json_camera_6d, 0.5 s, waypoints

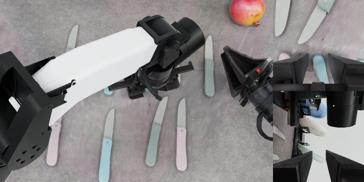R 169 -67 673, -58 -74 34, 1 -42 -91, 24. L 26 -6 782, -6 27 96, -96 25 -13, 35. Camera 723, 2 -41 -91
{"right": {"position": [0.169, -0.067, 0.673], "rotation": [-0.817, 0.519, -0.250, 0.010, -0.421, -0.907], "gripper": 0.024}, "left": {"position": [0.026, -0.006, 0.782], "rotation": [0.271, 0.931, -0.244, -0.961, 0.245, -0.130], "gripper": 0.035}}

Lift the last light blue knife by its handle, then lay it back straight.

{"right": {"position": [0.169, -0.067, 0.673], "rotation": [-0.817, 0.519, -0.250, 0.010, -0.421, -0.907], "gripper": 0.026}, "left": {"position": [0.026, -0.005, 0.782], "rotation": [0.268, 0.935, -0.232, -0.961, 0.245, -0.126], "gripper": 0.035}}
